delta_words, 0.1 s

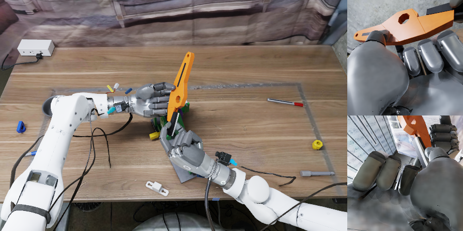R -3 656 422, -26 -22 94, 74 59 34, 11, tips -38 -151 232, -37 -173 233, -14 -141 137, 7 -140 130, 21 -146 122. L 8 596 506, 69 -64 -34, 70 70 11, 13, tips -55 158 216, -56 179 216, -25 149 131, -6 151 126, 10 156 118. Camera 877, 0 82 57, 100 0 0

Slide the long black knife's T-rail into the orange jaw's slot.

R right 3 up 6 away 5 tipaway 0 close 11t500500500i500500500m500500500r500500500 L right 0 close 13t500500500i500500500
